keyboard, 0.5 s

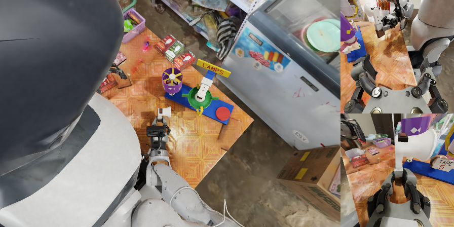R -43 794 210, -2 9 100, 100 3 1, 20. L -239 735 330, 55 33 -77, -79 -9 -61, 117. Camera 925, 1 96 28, 100 -1 0

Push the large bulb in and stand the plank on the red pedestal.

R> x20 L> a32 f9 w36 i12 e14 l10
